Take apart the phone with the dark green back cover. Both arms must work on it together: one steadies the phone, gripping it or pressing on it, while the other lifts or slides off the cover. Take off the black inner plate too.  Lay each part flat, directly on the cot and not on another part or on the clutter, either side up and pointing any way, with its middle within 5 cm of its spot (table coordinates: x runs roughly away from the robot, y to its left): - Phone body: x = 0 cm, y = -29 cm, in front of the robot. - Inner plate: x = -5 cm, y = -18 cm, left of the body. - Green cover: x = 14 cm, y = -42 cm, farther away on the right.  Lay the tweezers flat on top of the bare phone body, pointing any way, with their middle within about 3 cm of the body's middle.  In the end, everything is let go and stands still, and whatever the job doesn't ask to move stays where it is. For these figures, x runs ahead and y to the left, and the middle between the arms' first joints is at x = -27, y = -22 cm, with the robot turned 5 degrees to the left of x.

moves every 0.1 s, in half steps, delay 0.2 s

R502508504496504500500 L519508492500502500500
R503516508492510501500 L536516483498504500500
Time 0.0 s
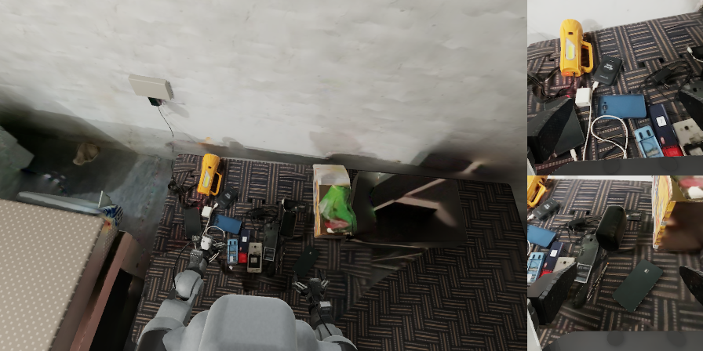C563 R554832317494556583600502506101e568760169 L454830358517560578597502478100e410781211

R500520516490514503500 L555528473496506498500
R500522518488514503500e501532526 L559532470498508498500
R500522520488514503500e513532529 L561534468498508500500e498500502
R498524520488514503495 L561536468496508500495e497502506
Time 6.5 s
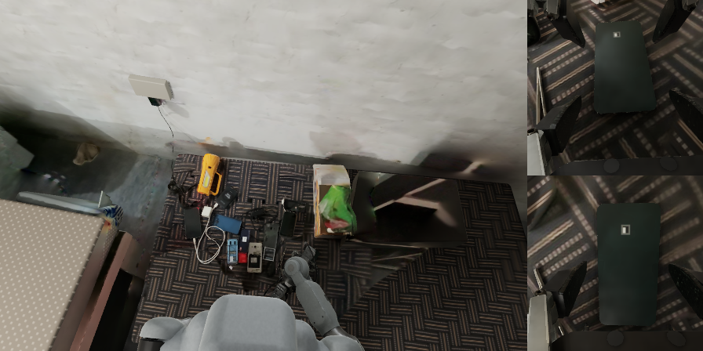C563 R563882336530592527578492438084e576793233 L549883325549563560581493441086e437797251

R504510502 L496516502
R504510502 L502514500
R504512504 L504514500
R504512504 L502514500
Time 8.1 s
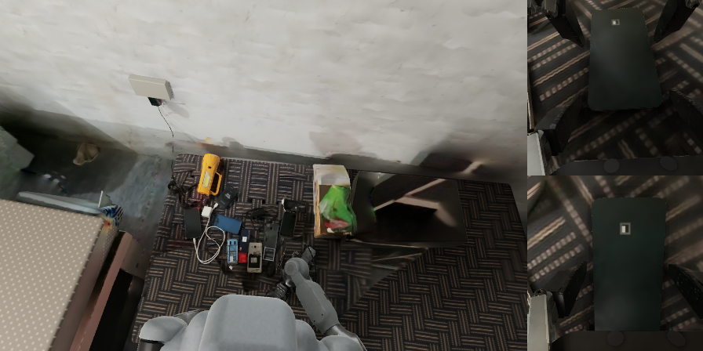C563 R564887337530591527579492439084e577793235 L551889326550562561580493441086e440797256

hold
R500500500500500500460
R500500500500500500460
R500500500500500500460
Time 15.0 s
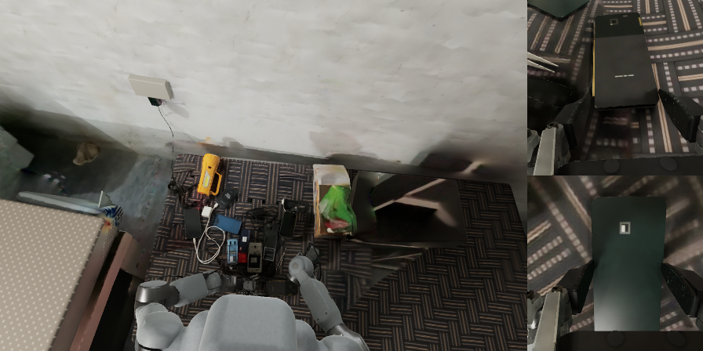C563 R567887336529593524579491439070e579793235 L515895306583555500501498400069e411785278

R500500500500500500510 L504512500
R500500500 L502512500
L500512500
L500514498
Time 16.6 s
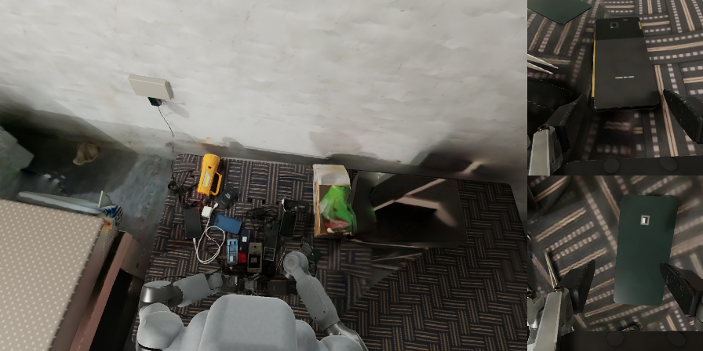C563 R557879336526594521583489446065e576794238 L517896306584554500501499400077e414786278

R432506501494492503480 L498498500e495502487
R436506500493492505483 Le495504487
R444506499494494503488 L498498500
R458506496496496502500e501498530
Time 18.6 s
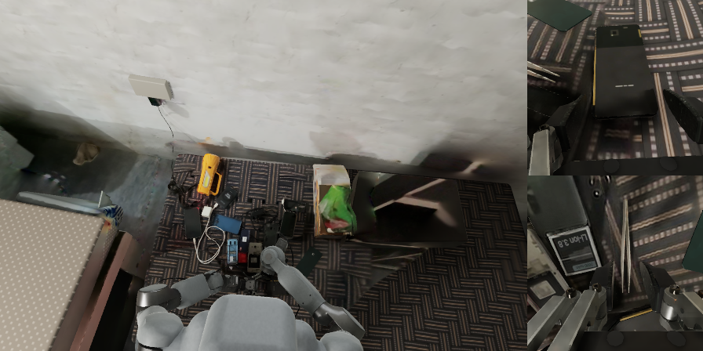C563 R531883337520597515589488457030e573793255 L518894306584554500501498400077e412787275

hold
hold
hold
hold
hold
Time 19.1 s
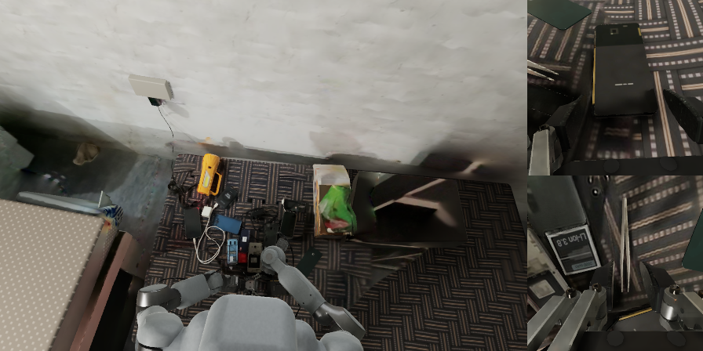C563 R532883337519597514589488457030e573793255 L518894306584554500501498400077e412787275

R502514502500498502500 L500498500504500500500
R504528504 L498498500506500501500
R510524501 L498496498
R508518501500498498500
R506516505e508494517
R508518505e508492519
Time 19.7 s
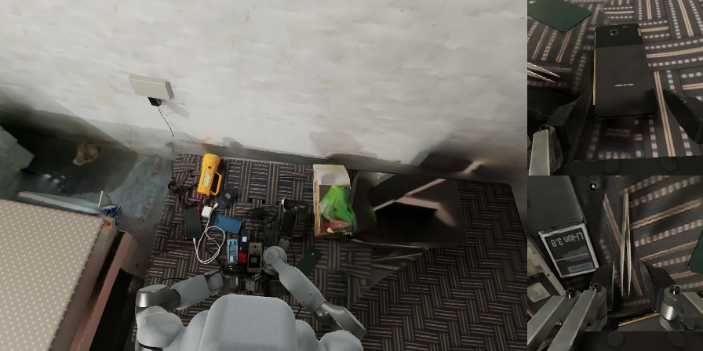C563 R532888337517597514590490458030e574793256 L518894306584554502501501400077e411786275

R508512505
R504512502
R502514502
R502516502 Le501504490
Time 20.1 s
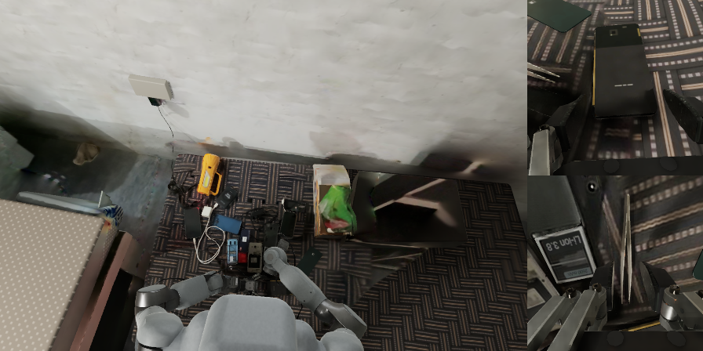C563 R533890338518597515590489458030e575792257 L518894306584554502501501400077e411786275

R500510502 Le501504488
R500504502 L502498502500498498494
R500502504e505494513 L504498502500498498494
R500502504500498500494e505494513 L504500502500500500488
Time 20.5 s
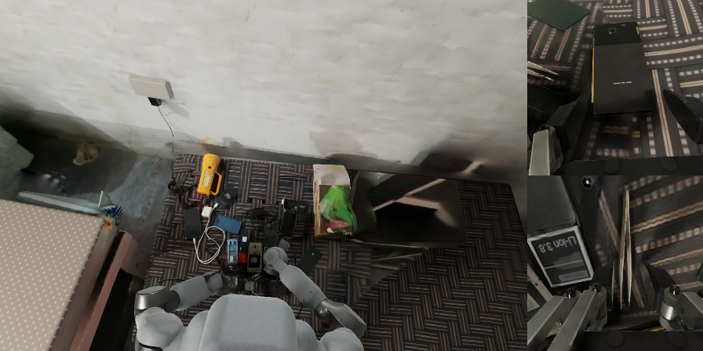C563 R533893338518597514590489458030e574792258 L517894306584555502501501400076e411787274

R502500502500498500494 L502500502500500500488
R502500500500500498488 L502498502500500500488
R500500500500500500488 L504498502500500498489
R500500500500500500488 L502498504500500498490
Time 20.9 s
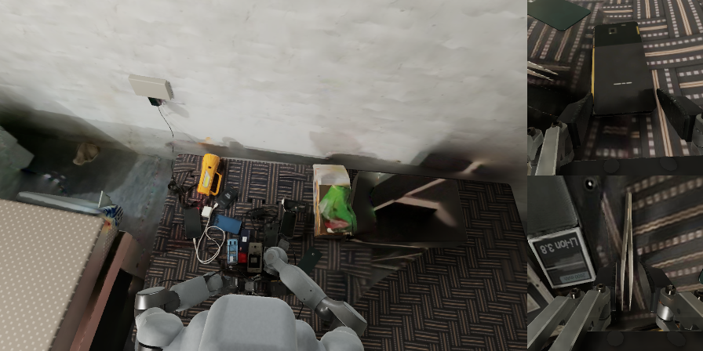C563 R533893338518597515590489459022e575791259 L517894306584555502502501400064e411787273

R498500500500500500490 L502500504500500500494
R500500500500500500492 L504498504500500500494
R500500500500500500494 L504498504500500500494
R500500500500500500495 L502498504500500500504
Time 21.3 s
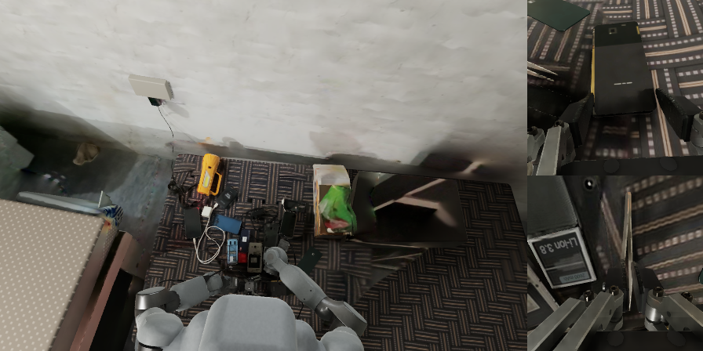C563 R533893338518597515590489459010e575791259 L517894305584554502501501400063e411787273

R500500500500500500495 L502498504
R500500500500500500504 L502498504
L502498504
L502498504
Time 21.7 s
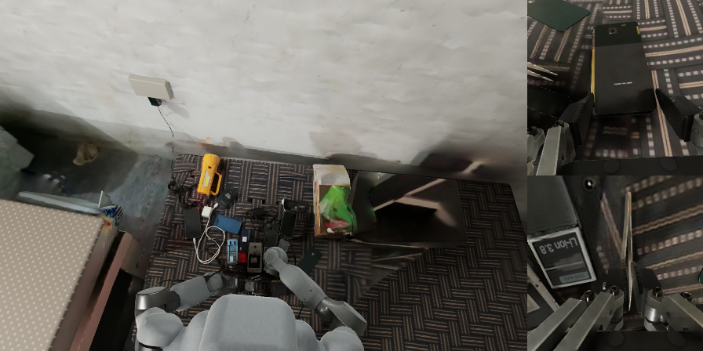C563 R533893338518597515590489459010e575791259 L517894305584554502501501400063e411787273

L502498504
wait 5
R496484498 L496484500
R492466495 L492468499
R487456487500504500500 L462470496498500504500
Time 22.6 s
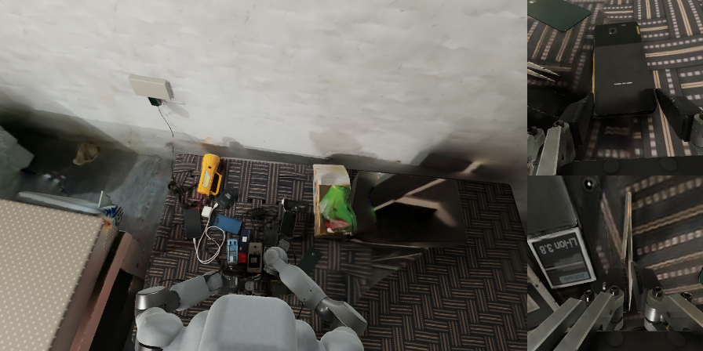C563 R533892338519597514590489459010e575791259 L518893306584554501501501400063e409786273

R488454479500508502500 L438482492495500508500
R488468481500508502500 L447492491495502506500
R495482471502514502500 L449496489495502506500
R494492455502522504500 L441498488493502507500
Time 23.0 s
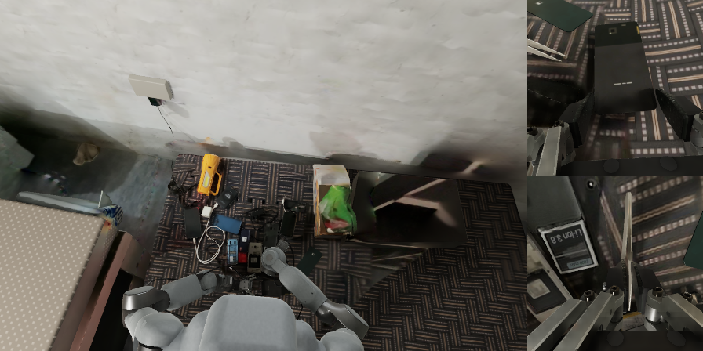C563 R532885335519597514589489456010e576792256 L510889305582557500501499400063e402782273

R495494449500522504500 L429504491493502509500
R499494450500522502500 L429502491493502509500
R501494450502524502500e505502466 L431500489493502509500e465478487
R501498450502522500500e507500469 L433502491495502510500e469480485
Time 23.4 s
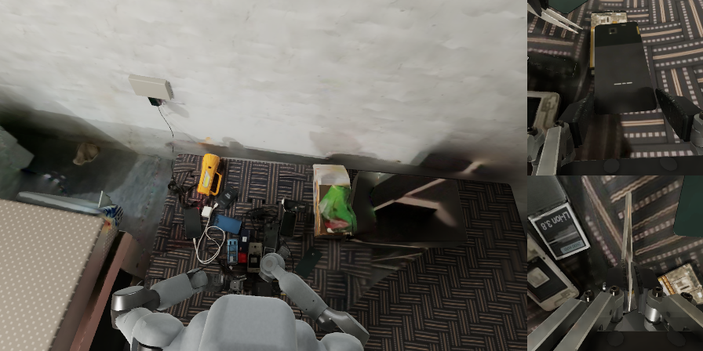C563 R531883325519598511581491442010e576793249 L497889304579562496500494400063e394777272

R499498444502526502500 L433510489495502510500
R496498435502530502500 L431516485493502509500
R501498452500520500500 L447516489495502508500
R502508462500518502500 L469524493
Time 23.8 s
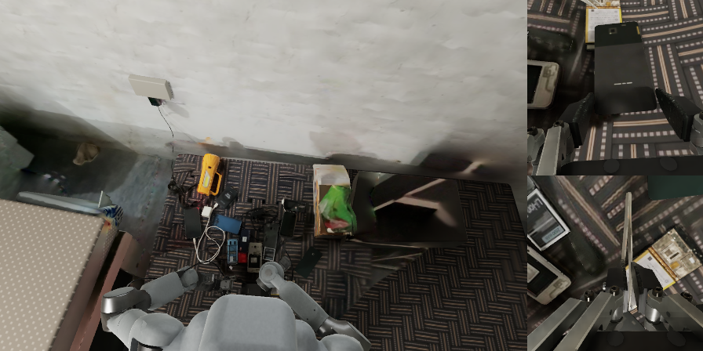C563 R531883315519598509570493429010e577793243 L486890302575565493499490400063e390774271

R505514468502520502500 L489528493
R503516468500514500500 L493528491
R504520484500506500500 L493526491
R504522498 L495524491
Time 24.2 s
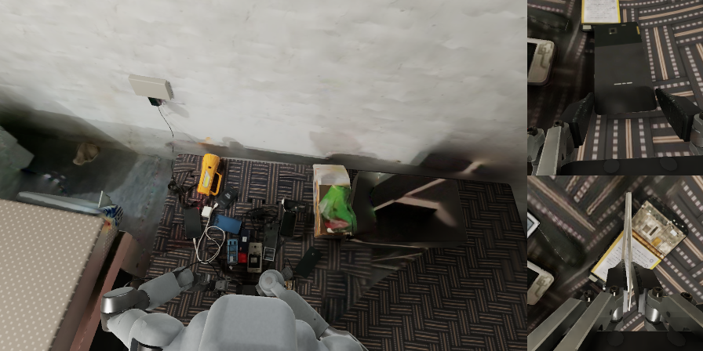C563 R531885306519598506560493420010e576793236 L481894302574567492498489401063e390775271

R508524497500504498500 L497522490
R504518496 L497518490
R504514498 L495512489
R506514503e509498509 L497508490
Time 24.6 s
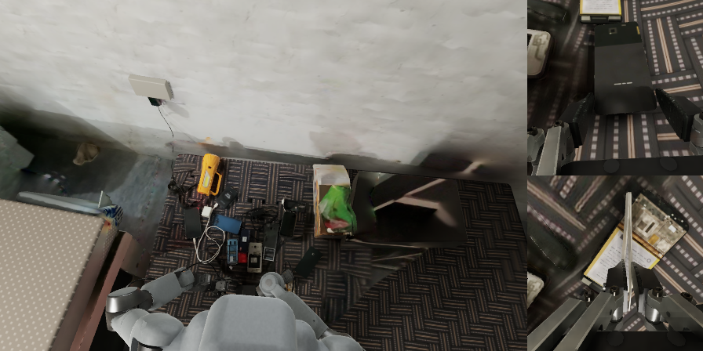C563 R532889304519598505558493419010e576794235 L481897302574567492499489401063e393777271

R504514502e509498511 L497504492
R504516500 L497504492
R504514500 L497504492
R502508498 L497504492
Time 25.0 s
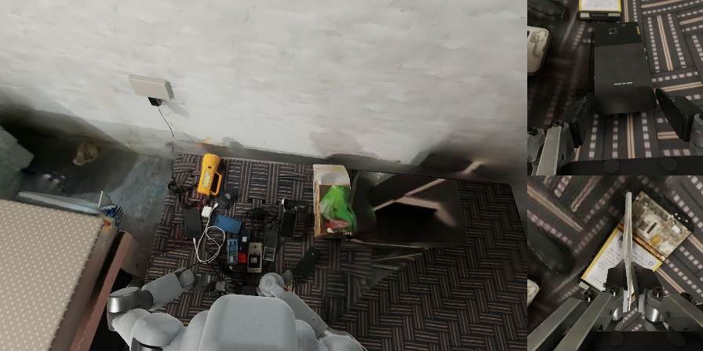C563 R533892305520598506557493418010e576794236 L481898302574567492499489401063e393777271

L497504492
L497504492
L499504494
L498502496
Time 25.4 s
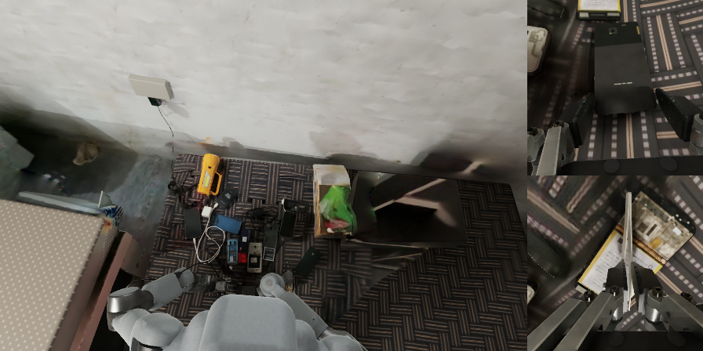C563 R533893304520598505557493418010e576794236 L481898301574567491498489401063e393777271

hold
hold
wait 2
R500504500500500500490 L500500500498500500490
R502508500
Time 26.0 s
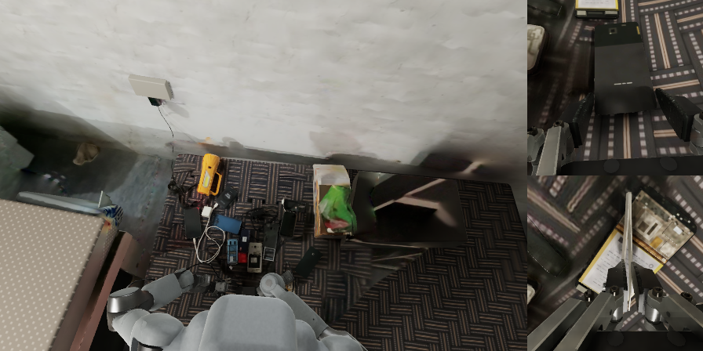C563 R533893304520598505557493418010e576794236 L481898301573567491498489401063e393777271

R502510500
R502510500 L502498504
R500500500 L500500500
R500500500
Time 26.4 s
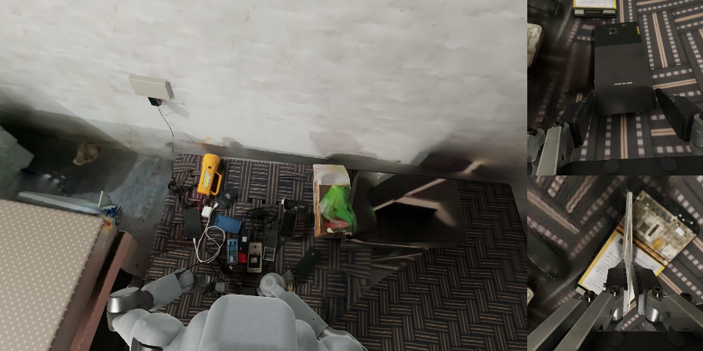C563 R533894305519598506557493418010e576794236 L480898300573567490498488401063e393777271

hold
hold
R500500500500500500514 L500500500500500500515
R500500500500500500512 L500500500500500500515
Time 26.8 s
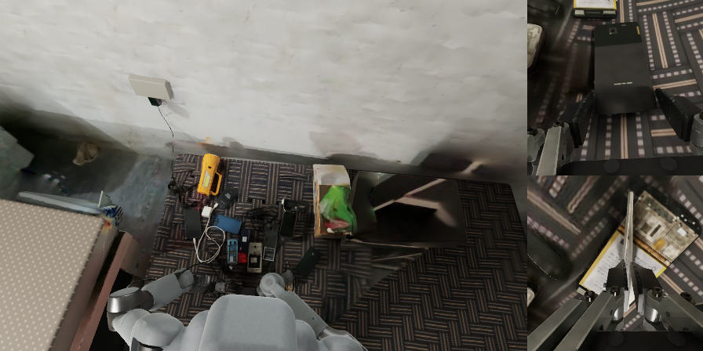C563 R533894305520598506557493418010e575794236 L480898300573567490498488401063e393777271

R500500500500500500510 L500500500500500500512
hold
hold
hold
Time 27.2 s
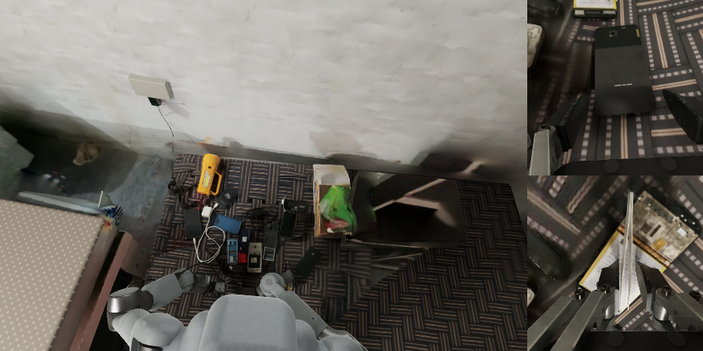C563 R533894305520598506557493418020e576794236 L480898300573567490498488401076e393777271

hold
R500490500500500500509 L500490502500500500505
R500480500500500500509 L500480504500500500505
R500462500502500500507 L491458507
R502450500 L487442511
R502442502 L481430514
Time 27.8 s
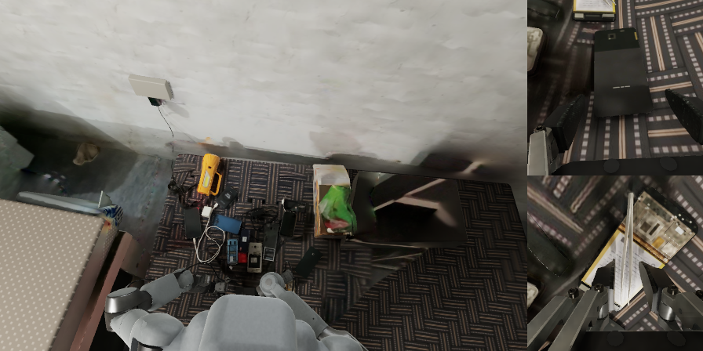C563 R533891305519598505557493418029e576793236 L480895300573567490498487401081e390774270

R501440506 L483426514
R503452506 L485440513
R503466506 L491456511
R506482505 L497476506
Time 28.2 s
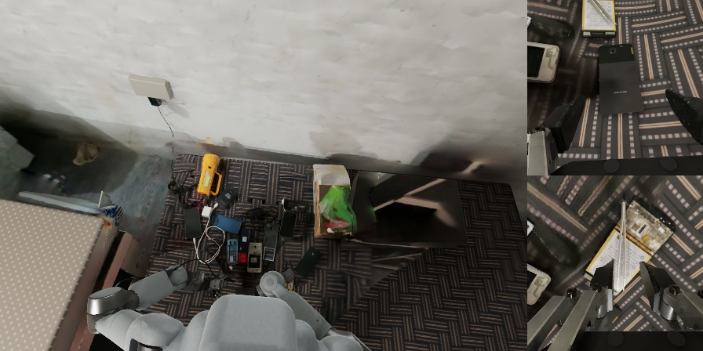C563 R532881304519598505557493418029e579793236 L475884301573568490498488401081e382768269

R506492505 L499488506
R508498503 L502496504
R508498503 L500498504
R508498503 L499498506
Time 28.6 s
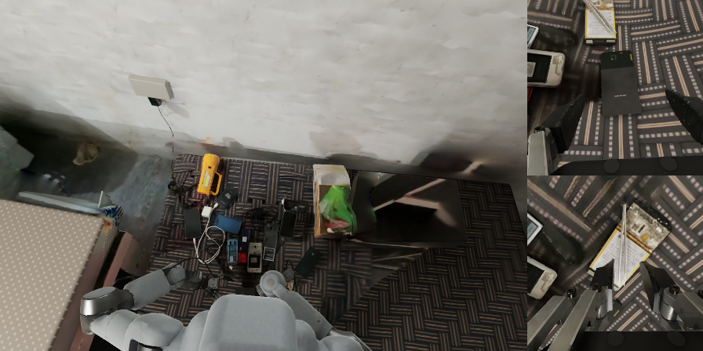C563 R532878304519598505557494418029e579792236 L475880302573567490498488401081e379765269

R506498503 L499498506
R506498503 L499498506
R506498503 L500498504
R504500502 L500498504
L500498504
L500498504
L500498504
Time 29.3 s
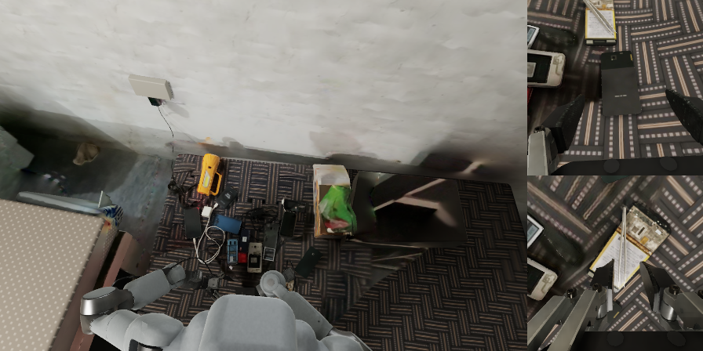C563 R533878305519598506557494418029e579792236 L475880302573567490498488401081e379764269

hold
hold
hold
hold
hold
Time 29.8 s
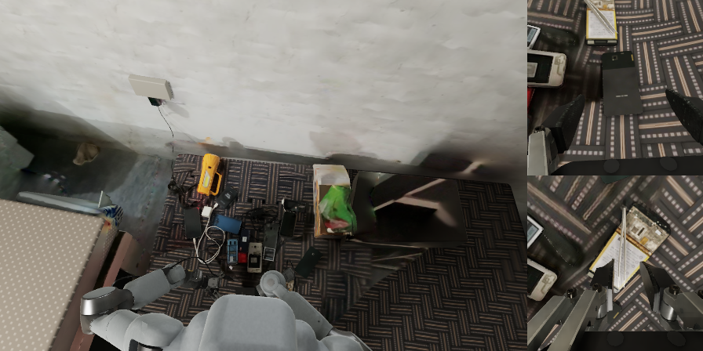C563 R533878305519598506557494418029e579792236 L475880302573567490498488401081e379764269

hold
hold
hold
hold
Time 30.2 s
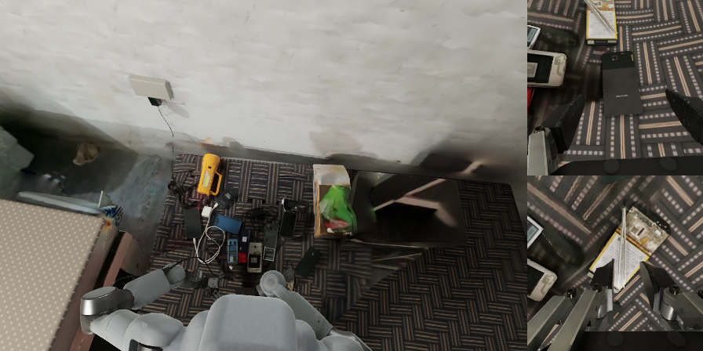C563 R533878305520598506557494418029e579792236 L475880302573567490498488401081e379764269

hold
hold
hold
hold
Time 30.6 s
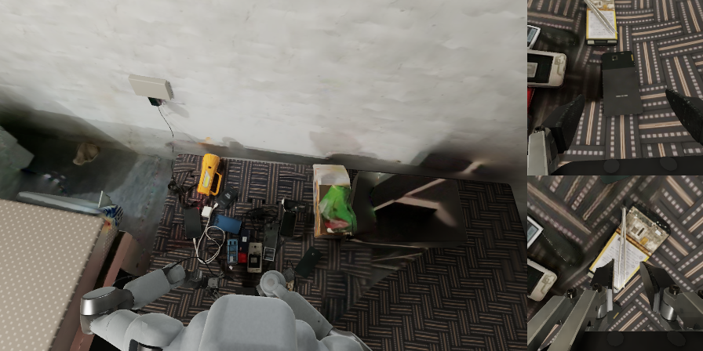C563 R533878305520598506557494418029e579792236 L475880302573567490498488401081e379764269

hold
hold
hold
hold
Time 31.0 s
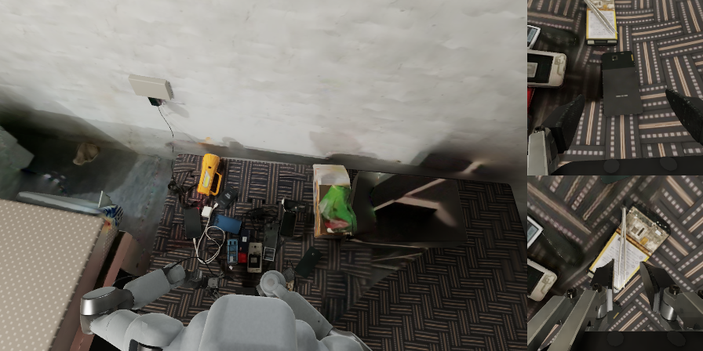C563 R533878305520598506557494418029e579792236 L475880302573567490498488401081e379764269

done
